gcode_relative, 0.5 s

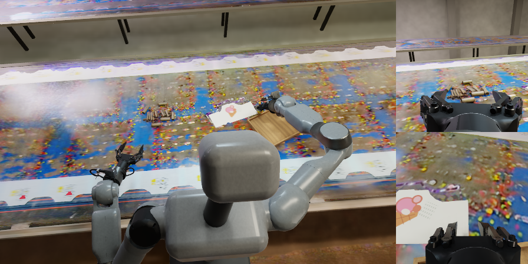R 729 -372 51, 62 19 -76, 30 -96 0, 43. L 417 344 214, 94 -23 -25, -24 -97 0, 89. Camera -156 43 1164, 54 -2 -84, -7 -100 -2

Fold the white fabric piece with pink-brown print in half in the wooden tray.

T1 G91 G1 X14.7 Y4.3 Z-12.2 A0.1 B0.0 C0.4 S39.6
